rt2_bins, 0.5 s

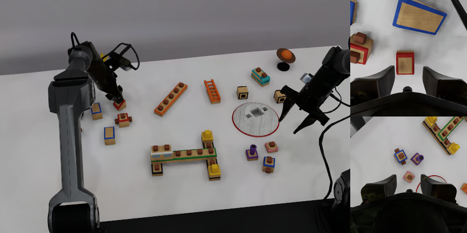R 279 -250 149, -4 40 -92, 70 66 25, 44. L 542 230 54, 18 -30 -94, 87 49 1, 43. Camera -489 151 1047, 68 -7 -73, -11 -99 0

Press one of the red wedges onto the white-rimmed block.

0 128 128 128 128 128 128 142 126 124 112 128 130 128 117
